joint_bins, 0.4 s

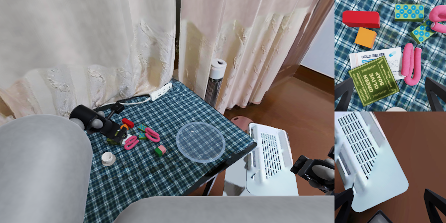R joints 34 -4 44 -141 23 71 11, 315 -445 107, 43 -45 -79, -72 -69 0, 89. L joints -6 49 -13 -106 19 53 -29, 524 289 91, 39 -24 -89, -53 -85 0, 89. Torso joints 680. Base. Camera 65 60 681, 71 1 -71, 0 -100 -1

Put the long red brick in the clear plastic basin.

128 128 128 128 128 128 128 252 128 128 128 128 128 128 128 252 128 144 127 128
